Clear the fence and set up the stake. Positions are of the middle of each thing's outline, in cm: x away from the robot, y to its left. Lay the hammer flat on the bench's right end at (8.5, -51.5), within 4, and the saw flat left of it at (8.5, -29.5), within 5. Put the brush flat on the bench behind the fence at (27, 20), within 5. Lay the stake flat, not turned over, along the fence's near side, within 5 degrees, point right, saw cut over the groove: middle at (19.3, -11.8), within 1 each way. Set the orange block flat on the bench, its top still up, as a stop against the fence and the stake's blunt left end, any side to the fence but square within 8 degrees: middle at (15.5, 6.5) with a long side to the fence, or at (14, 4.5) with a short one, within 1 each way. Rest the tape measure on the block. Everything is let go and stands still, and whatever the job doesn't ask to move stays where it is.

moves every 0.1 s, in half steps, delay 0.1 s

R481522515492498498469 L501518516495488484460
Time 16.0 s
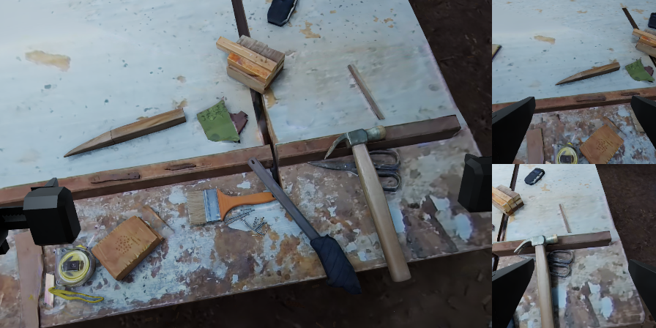C566 R586620307496568573600500506087 L430614296494564577600502507087

R463544531484494497470 L503538535489474468460
R442568550476490495485 L505560558485456448476
R432578560471488495506 L508570571482444438500
R426586564468486493500 L507578577479436434507
R424584563470484494500 L506578579478432436500
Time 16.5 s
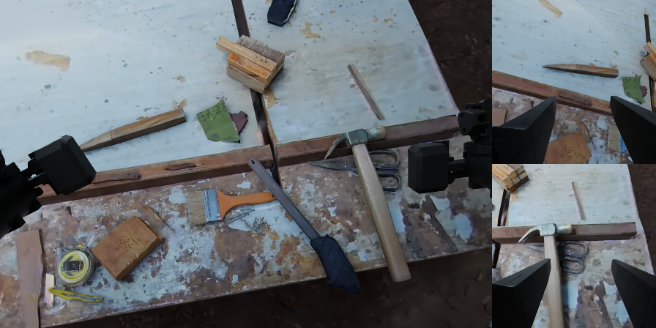C566 R572637319493583556599498515054 L431629309495576565582466546045

R430580561470486497500 L508580580478430440500
R434574557472488498500 L507578577477428442500
R446560547479490498500 L507578577475426447500
R455550538483490498500 L506578579475424450500
R476524522491494500500 L508570571478428458500
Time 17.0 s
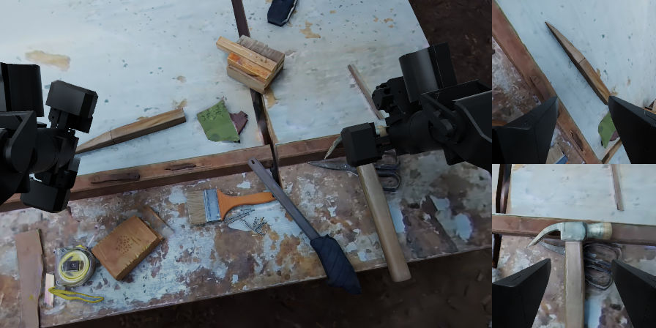C566 R559654331491592537597499524055 L432647327497588547523454586045

R494508508 L506564565479434465500
L506552552482444473500
L503542544486452478500
R500494500 L502524523493474488500
R497496501 L501508507497492496500
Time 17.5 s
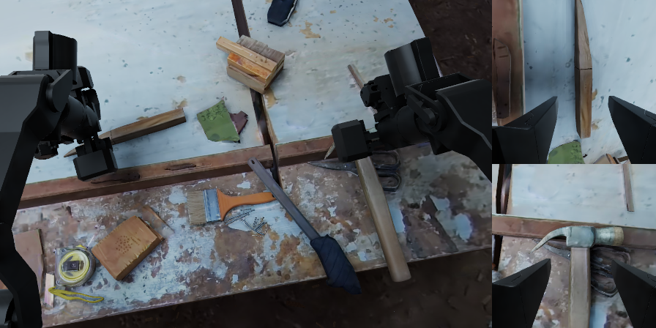C566 R557656333491594534597500526055 L433662340499595533468469589045

hold
hold
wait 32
R501536498 L501526516
R504570497502502501500 L503550530503502499500
R502582496 L502566532
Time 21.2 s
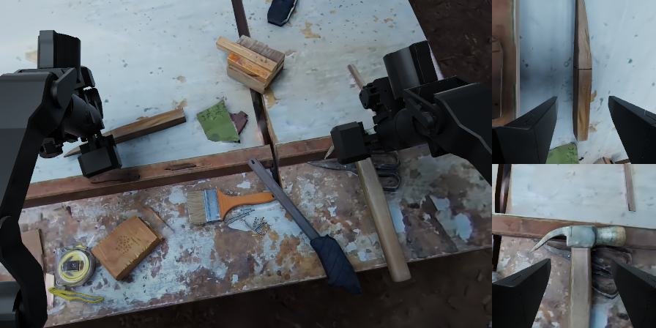C566 R557660333491593534597500526055 L433665342499595532466469589045

R501576498 L503564530
R501558498 L503558526
R500544500 L500554522
R500520500 L501542516496500498500
R500506500 L501532512496500500500
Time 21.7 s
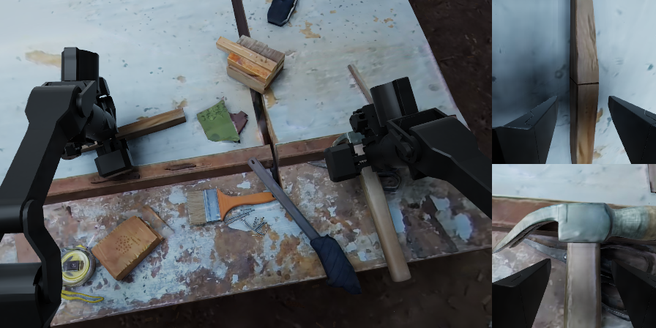C566 R557675332490593535597500526055 L434680349499595532467469589045

L499516506
L499504502
hold
hold
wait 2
R499500502502500501460 L500500500500500500460
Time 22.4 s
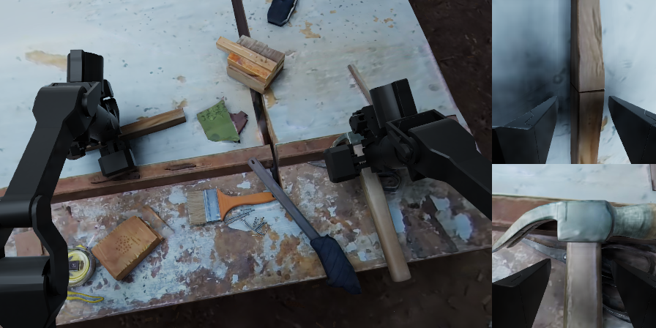C566 R557676332490593535597500526055 L434684349500595531467471590045

R502500501501500498460 L500500500500500500460
R502500501501500498460 L500498500500500500470
R500498500500500500473 L500502500498500499479
R500500500500500500473 L500500500500500500479
R499498502502500501473 L502500501500500500479
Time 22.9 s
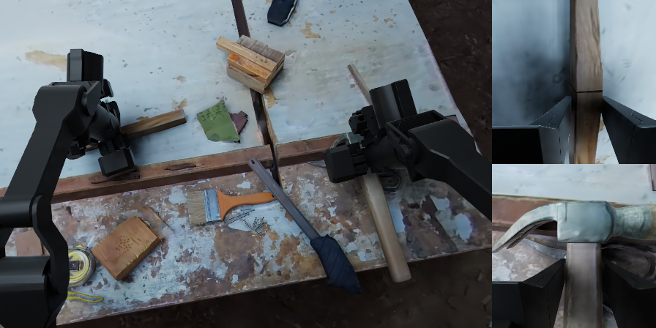C566 R557676332490593535597500526028 L434684349500595530467471590022

R507466499 L498470490503500499490
R512434499498500499490 L501438480
R561450499494506499490 L508410461506500501490
R603482499491510500490 L513398451508500502490
R630516495486514497490 L538430427504502500490
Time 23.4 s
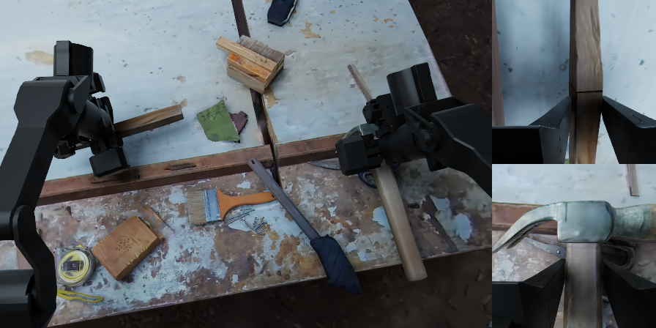C566 R568668332491595531598502522028 L435668343499594534467468589022

R631526493487512496490 L557464410
R625530495487512498490 L573498400496504498490
R625530495487512498490 L575506401
R615526496488510497490 L576508404496504498490
R604524497490508497490 L575508406497504501490
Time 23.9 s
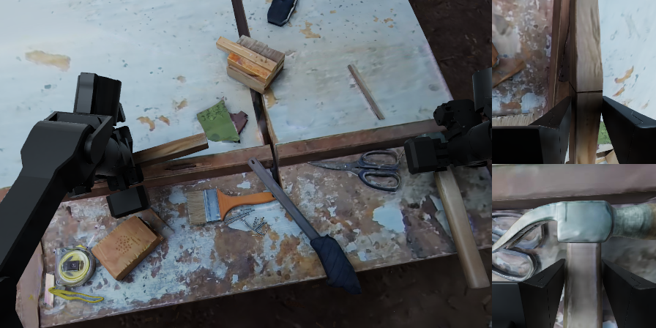C566 R597675330496598521599501511028 L450663322501594534469468590022

R569534500495506497490 L577510402497506501490
R542546501496504498490 L576508404498504499490
R515544501 L577508402496504498490
R504530502 L576506404
R501512503 L576512404498504499490
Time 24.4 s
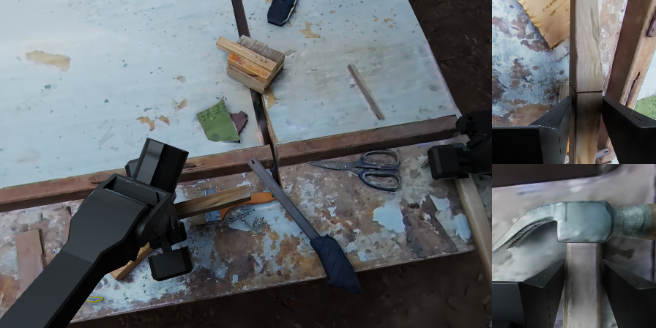C566 R609685329498599516600501508028 L470664298502595532473470591022

L574518405496504500490
L557542430
L539564452498502499490
L517572479
L508564493
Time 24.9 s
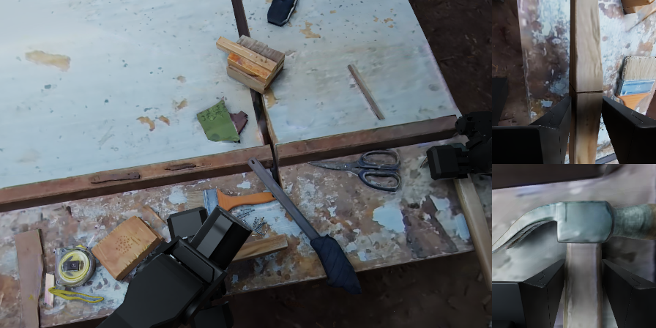C566 R609686329498598517600501508028 L485675280503595531476471593022

L500548500
L502532501
L500514500
L498506499
hold
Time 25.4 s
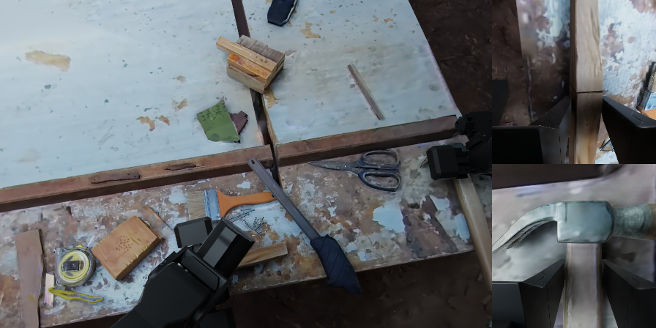C566 R609686329498598517600501508028 L485683280503595531476471593022

hold
hold
R500500500500500500523 L500500500500500500523
R498502499500500500523 L499500502500500500523
R500500500500500500522 L500500500500500500521
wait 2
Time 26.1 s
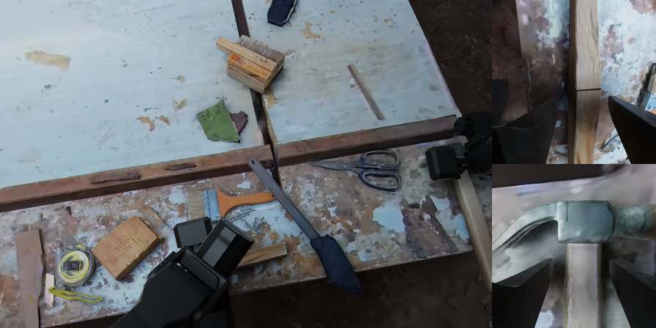C566 R609686329498599517600501508050 L485683280503595531476471593044

hold
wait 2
R499472502 L499476493
R501446498 L495452487
R478420489501496498500 L489442528490502502500
R459412475498492499500 L483446567481504502500
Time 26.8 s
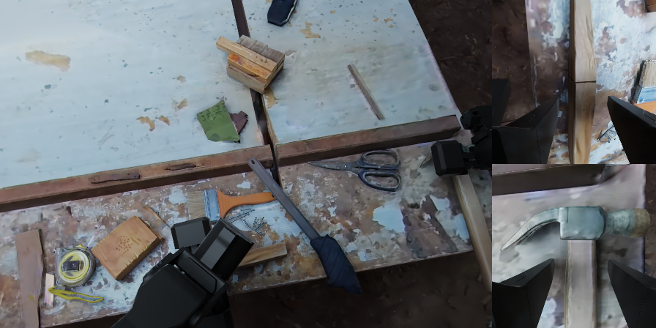C566 R609679329498599517600500508049 L484677280503595530476472593044

R425440459498484499500 L478452594477506502500
R406472447498480499500 L480462599475508501500
R392492438497478501500 L481470593477508502500
R393492441497478501500 L483472585479508501500
R396492440497478501500 L486476569482506500500
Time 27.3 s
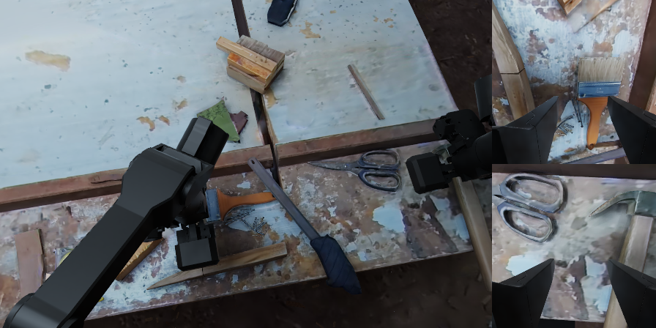C566 R586667316496599515597500526049 L479666304503600509482492598044

R396494440498478499500 L487480558485504499500
R396492440498478499500 L493490532491502500500
R395492442497478501500 L499498511
R396490440497480501500
R396490440497480501500
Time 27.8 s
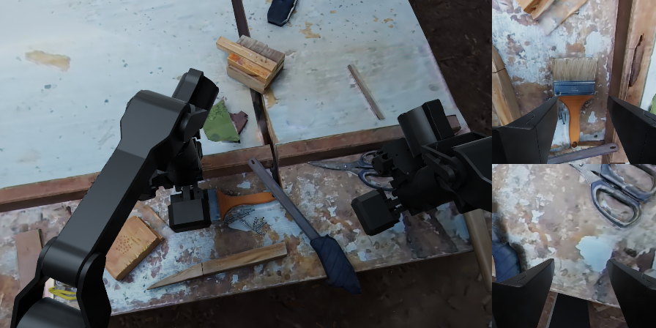C566 R562665303493599513591501542049 L477664312503600502484499599044

R405492444497480501500
R414492449497482501500
R428492460500486500500
R439494466500488500500
R468498480500494500500
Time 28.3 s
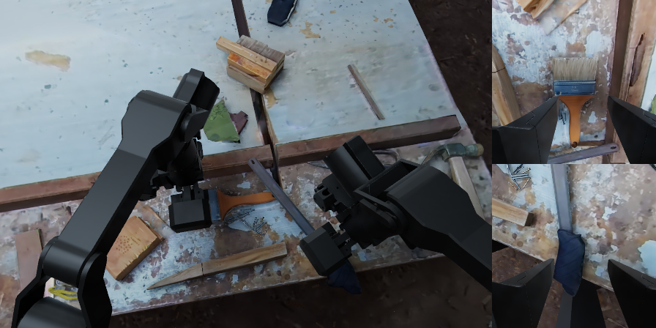C566 R540663291491599510583502556049 L477664312503600501484499599044

R489500495
hold
hold
hold
hold
R500528500500498500519
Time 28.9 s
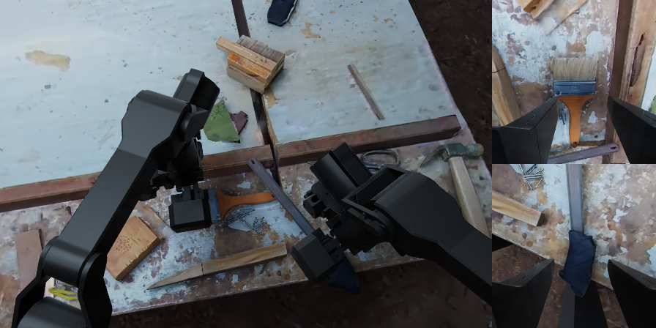C566 R538663289491599510582501557049 L478664312503600501484499599044

R499554502502498501519
R498572504504500502508
R498576504
R500570504501500503500
R499562502
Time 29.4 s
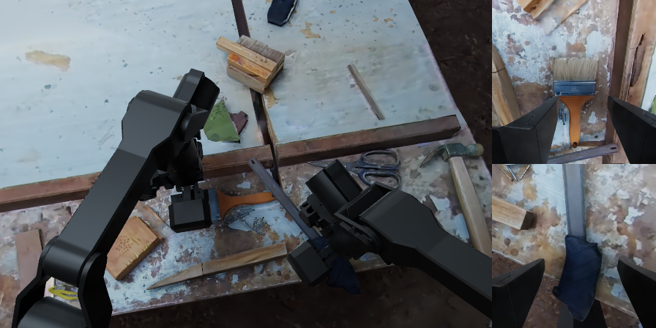C566 R538677290490599512582501558067 L477664312503600501484499599044

R501546503
R499534502
R498518499
R498506499
hold
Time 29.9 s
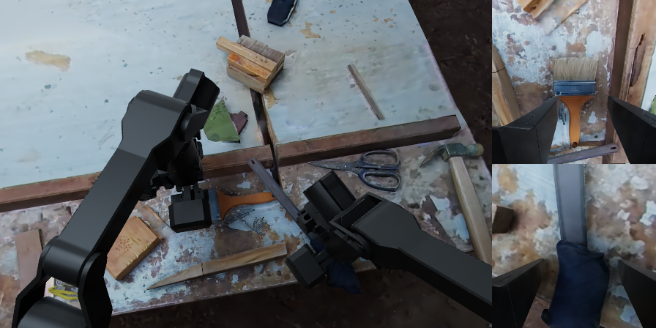C566 R538686290490599512582501558067 L477664312503600501484499599044

hold
hold
R500500500500498500460 L501498498500502500494
R500500500500498500460 L500500500500500500494
R500500500500500500460
R502500501500500500460
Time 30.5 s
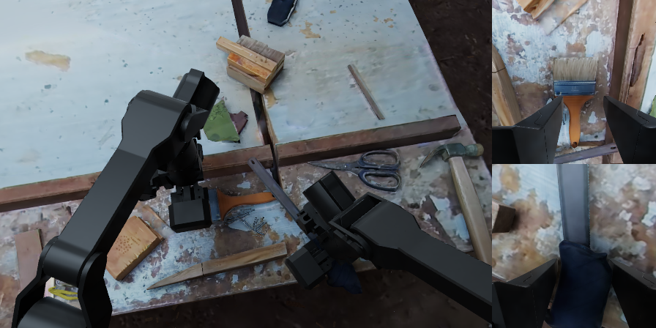C566 R538686290490599512581502558043 L477664312503600501484499599037

R500500500500500500460
R500500500500500500460
hold
R522482506499488497490 L530518503
R540462513499476493490 L561538503501500498500
R581470531499450488490 L584556506
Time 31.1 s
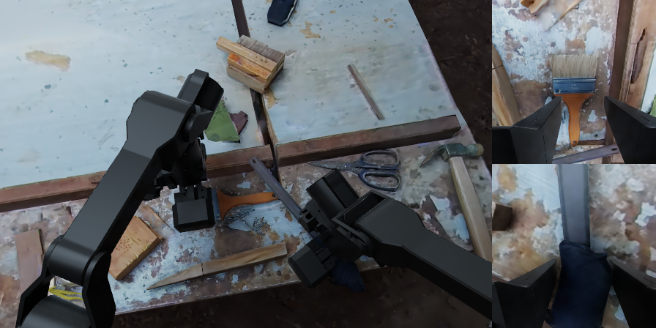C566 R542683291491599510577500564043 L483667312503600502484499599037

R613492538496432485490 L590560506501500498500
R618502540495428487490 L568564507
R607500537495434488490 L542564505
R582508529495450491490 L516554503
R563514522496460494490 L504544502497498501500
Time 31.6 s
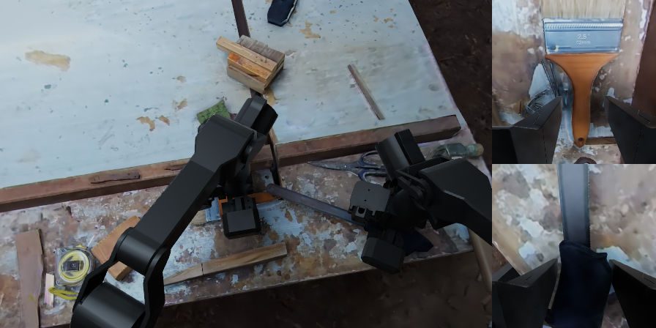C566 R565682299495600503536499593043 L497681313504600502484498599037

R530524512497480496490 L500524500
R509526504498494499490 L500508500
R500516500
R500506500
hold
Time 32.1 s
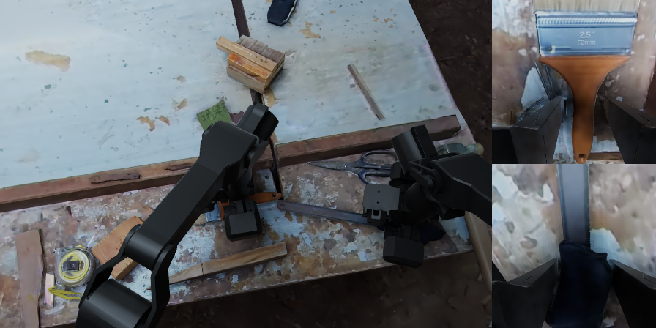C566 R571687301496600500523501597043 L497686313504600501484499599037

hold
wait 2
R498500499500500500522 L501500498500500500462
R500500500500500500522 L500500500500500500462
R500498500500500500521 L500500500500500500478
L501500503502500501482
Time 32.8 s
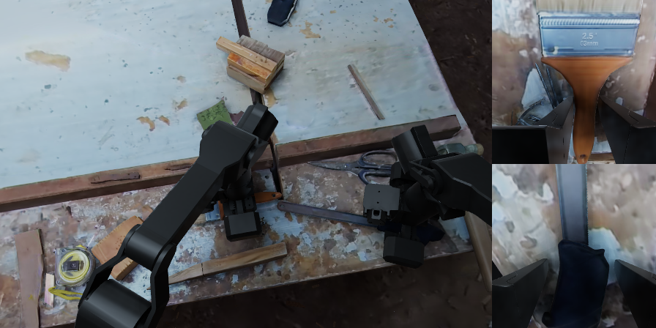C566 R571687301496600500523501597063 L497686313504600501483499599018

L500500500500500500482
L500500500500500500482
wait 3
R503472499 L501464498504502497490
R501440498 L498430499509500495490
R518408491504498506500 L469408514516500495490
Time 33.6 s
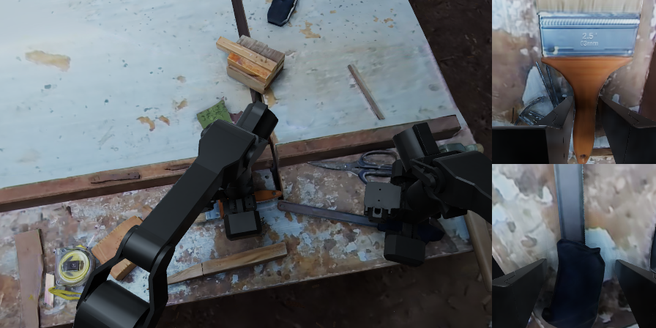C566 R571681302496600501524500597063 L497679313505600504483497599018

R533394483503500513500 L437406525518500495490
R537396478502500514500 L403446539513498500490
R537402480503500513500 L385480548512498503490
R532422480502498510500 L380498550512500503490
R528434485504498511500 L377498551512500503490
